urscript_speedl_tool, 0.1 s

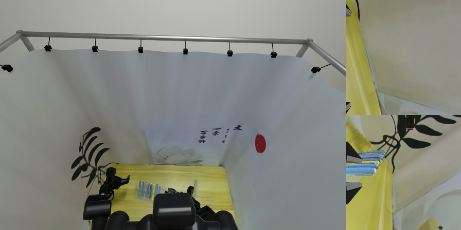R 7 1183 328, -83 16 53, 52 54 66, 29. L -306 1077 414, 22 57 80, 96 0 -27, 107. Camera 1297, 2 75 66, 100 -3 0

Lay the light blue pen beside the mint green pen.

speedl(in_tool([-0.006, -0.006, 0.018, 0.06, 0.11, -0.08]), a=5) # right
rq_move(184) # right
speedl(in_tool([0.000, 0.000, 0.000, 0.00, 0.00, 0.00]), a=5) # left
rq_move(0) # left
